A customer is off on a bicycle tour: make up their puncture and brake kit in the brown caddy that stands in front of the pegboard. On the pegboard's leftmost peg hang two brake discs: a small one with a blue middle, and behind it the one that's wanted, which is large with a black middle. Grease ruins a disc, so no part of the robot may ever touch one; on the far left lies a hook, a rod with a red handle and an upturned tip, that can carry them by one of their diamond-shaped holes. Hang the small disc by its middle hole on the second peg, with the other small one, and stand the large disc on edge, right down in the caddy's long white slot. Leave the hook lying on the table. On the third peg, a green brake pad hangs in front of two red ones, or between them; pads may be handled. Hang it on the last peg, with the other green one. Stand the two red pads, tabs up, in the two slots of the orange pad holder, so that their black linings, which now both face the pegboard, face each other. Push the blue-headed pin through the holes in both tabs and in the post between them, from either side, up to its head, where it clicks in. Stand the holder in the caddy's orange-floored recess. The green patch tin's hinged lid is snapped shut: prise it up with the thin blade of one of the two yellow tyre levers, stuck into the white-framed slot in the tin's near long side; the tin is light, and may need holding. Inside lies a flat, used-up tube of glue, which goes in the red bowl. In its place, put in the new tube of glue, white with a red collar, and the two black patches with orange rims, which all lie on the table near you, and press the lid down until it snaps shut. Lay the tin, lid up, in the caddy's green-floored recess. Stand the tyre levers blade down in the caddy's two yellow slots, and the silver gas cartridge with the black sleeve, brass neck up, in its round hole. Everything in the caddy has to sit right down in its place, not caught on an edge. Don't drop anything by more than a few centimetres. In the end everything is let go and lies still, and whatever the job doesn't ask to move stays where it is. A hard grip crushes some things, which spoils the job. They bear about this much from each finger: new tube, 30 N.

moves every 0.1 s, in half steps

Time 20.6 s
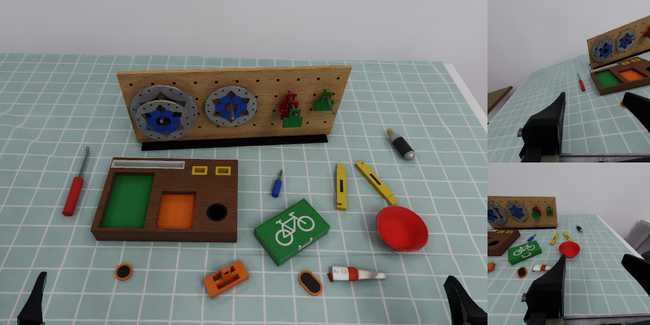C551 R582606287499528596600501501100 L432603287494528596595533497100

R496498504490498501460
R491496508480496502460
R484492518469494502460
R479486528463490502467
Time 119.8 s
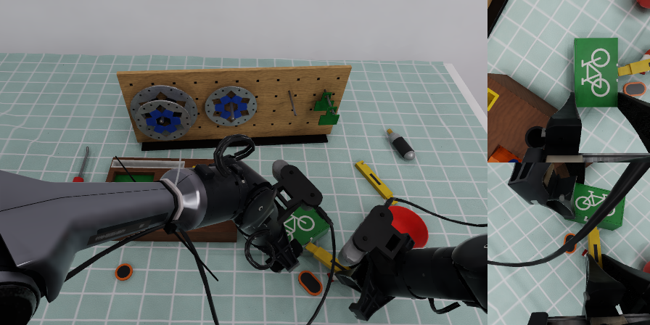C551 R546633299459584536567501574018 L519635314528594518555499417070

R490502507
R490502510499500499490
R491502508
R493502507
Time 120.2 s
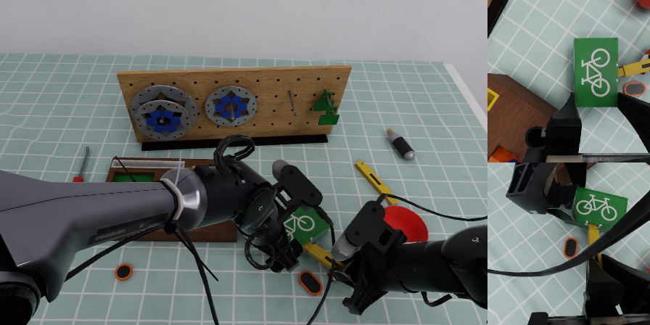C551 R544633301459584535566502575018 L519635314528594518555499417070

R491492503501498501490
R492482500501498504490
R496478498
R500474500
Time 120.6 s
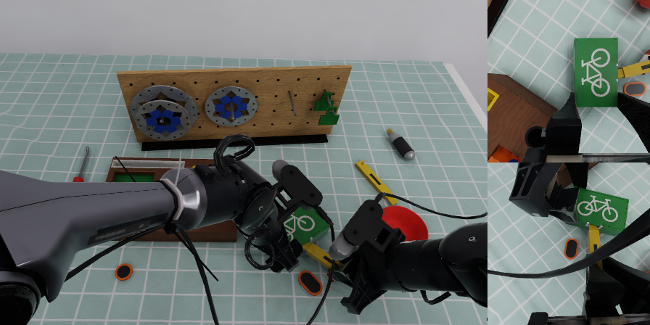C551 R543632301459584534566502575018 L519635314528594518555499417070

R499470501
R497466503
R496464504
R500468503501502501490
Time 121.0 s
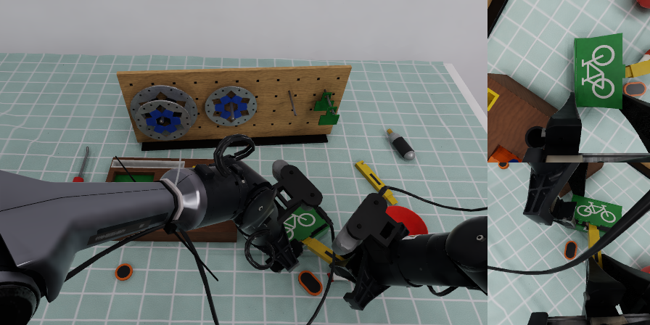C551 R543628301458584535566501575018 L519635314528594518555499417070

R503476500
R504480499
R501490499
R499496501
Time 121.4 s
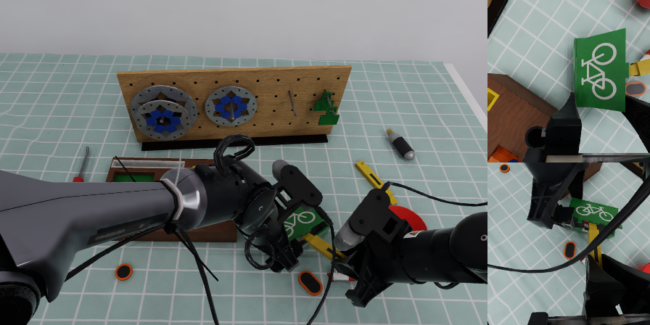C551 R543626301459584535567501575018 L519635314528594518555499417070

hold
hold
hold
hold
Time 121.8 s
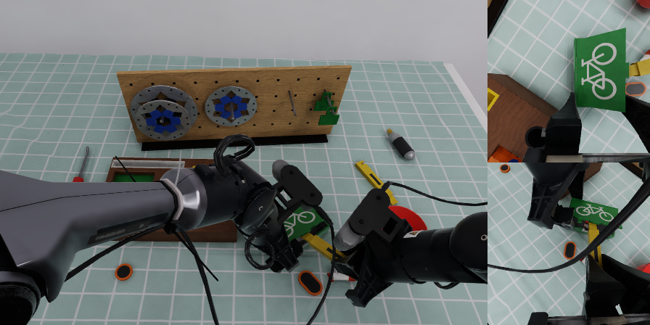C551 R543626301459584535566501575018 L519635314528594518555499417070

L500502500500500500514
L500500500500500500512
L500500500500500500510
hold
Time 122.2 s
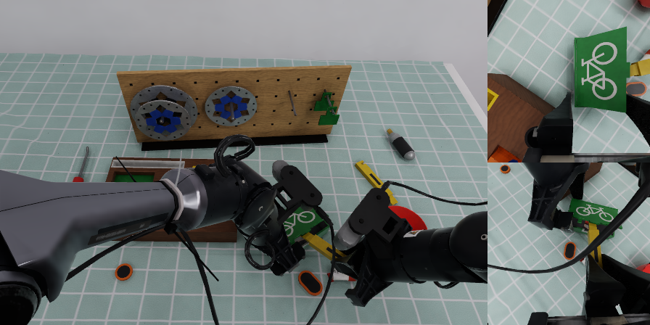C551 R543626302458584535567501575018 L519635314528594518555499417080

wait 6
L500476500500498497500
L501452499502498496500
L490444493
L481442491501500499500
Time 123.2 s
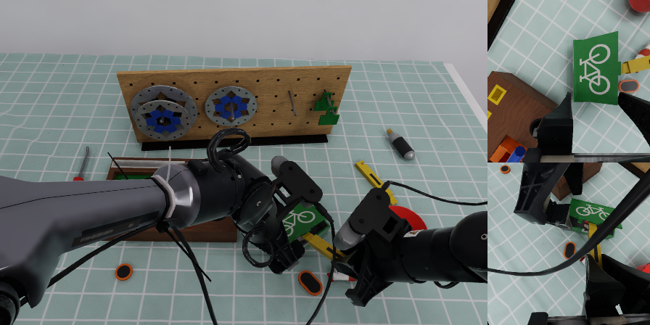C551 R543626302458584535567501575018 L518630313528594518555499417080

L462442480503500497500
L446444468
L446450468
R501496507500504500490 L446452468500498494500
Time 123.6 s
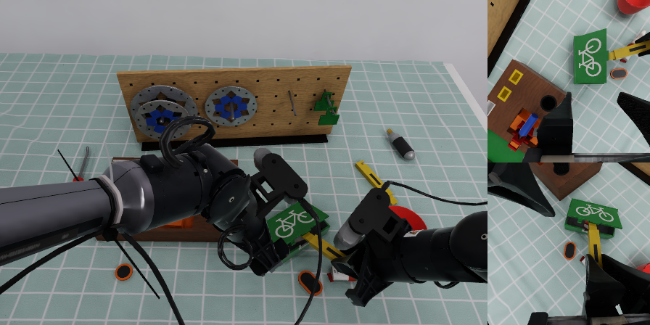C551 R543626302458584535567502575018 L510622309528594519555500417080

R501492513500508500490 L440452465503498492500
R502488517500510500490 L436452464503496492500
R501484521501512499490 L433458466503494492500
R496480523501512499490 L429462471505490490500
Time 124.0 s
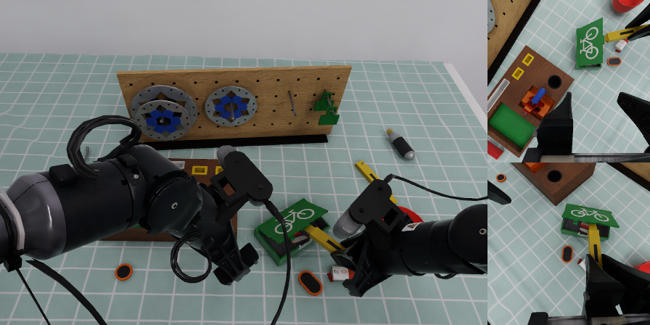C551 R543624304460584537571502570018 L499615303531593521557500418080

R494478522503512500490 L427468472503490492500
R486478524503510500490 L423474479504486493500
R481478523503508500490 L419480483504482493500
R479478522503508500490 L420486484503482494500
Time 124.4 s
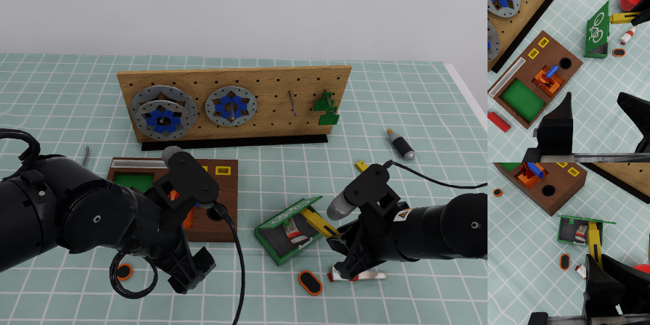C551 R541620308462583541575502566018 L485612300532591526564500423080

R477486522500508500490 L418490489503478494500
R475492523499508499490 L417492493503476494500
R475496523499508499490 L421494494503474494500
R474502525499510499490 L421496497503472494500
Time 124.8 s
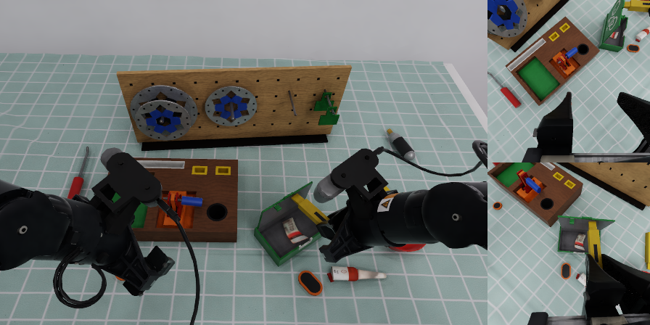C551 R537618312464583543578502562018 L471611300529590532574500433080

R472508526497510497490 L419496501504468496500
R474510525497508497490 L429496503503472497500
R477510522499506499490 L436496505503474497500
R481510515499506499490 L445496505503476497500
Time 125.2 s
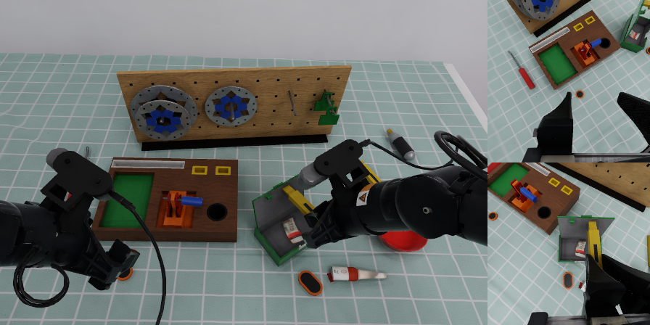C551 R533618316467583544582502558018 L459611301524589538585501447080

R484512512 L450496505502478496500
R487510509500504497490 L459498506502480496500
R490508507 L474498502500488497500
R493506504 L482498501500490497500
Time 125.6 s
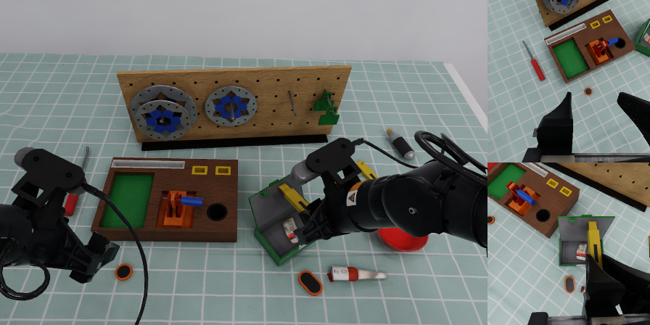C551 R531619317468584544583502555018 L452611302520589541590500455080

R494506503 L483498499501492499500
R496506501 L483498499501490499500
R496506501 L484498501500492497500
R497504503 L484498504500492497500
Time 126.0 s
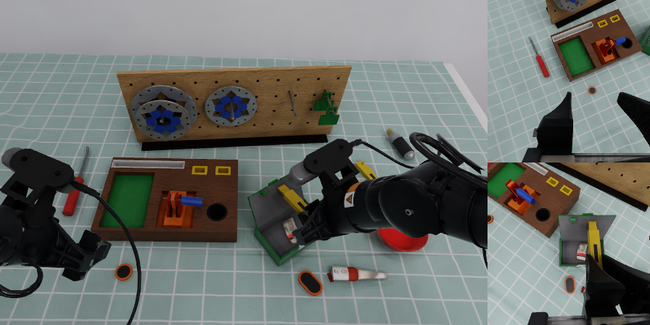C551 R531620317469584544583502556018 L449611302518589542592500460080

L484498504500492497500
L487498501500492497500
L494498500
hold
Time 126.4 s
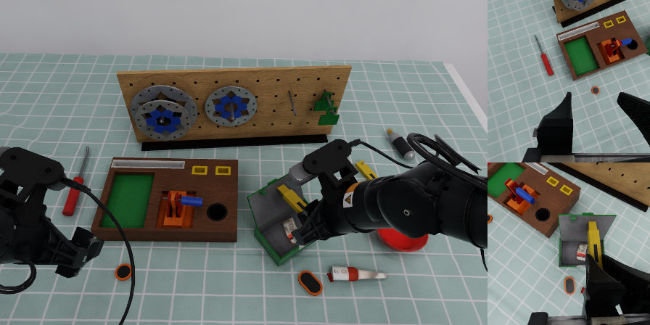C551 R531620317469584544583501556018 L447611302517589542593500463080

hold
hold
hold
R508490488
R514480476
